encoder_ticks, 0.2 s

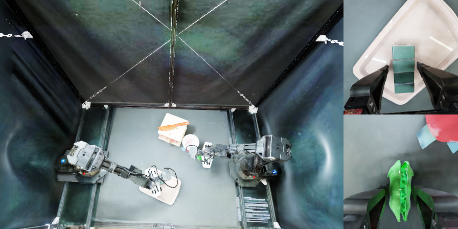R joints -15 -3 52 1 35 -6, 62 -222 16, 2 8 -100, 99 -15 1, 32. L joints -17 17 24 16 38 -52, -91 69 26, 8 -25 -96, -92 -39 2, 55. Camera -222 11 1227, 44 -2 -90, 2 -100 3
1874,2018,2641,2064,2448,1975,32,1855,2240,2321,2227,2478,1451,55

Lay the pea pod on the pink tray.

1874,2018,2641,2064,2448,1975,19,1852,2246,2329,2233,2482,1450,56
